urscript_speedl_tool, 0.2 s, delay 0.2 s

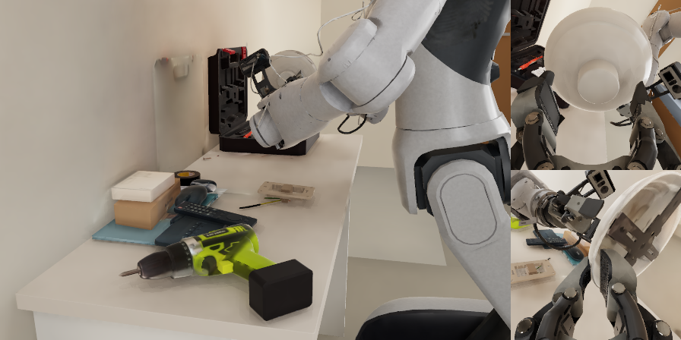R 138 174 1303, -71 -25 -65, -56 -36 75, 9. L 73 150 1269, 11 -20 97, 84 -50 -20, 75. Camera 388, 0 28 96, 100 1 0

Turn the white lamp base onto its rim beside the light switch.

speedl(in_tool([0.000, 0.000, 0.000, 0.00, 0.00, 0.00]), a=5) # right
rq_move(255) # right
speedl(in_tool([-0.001, -0.002, 0.010, 0.02, -0.01, 0.00]), a=5) # left
rq_move(183) # left
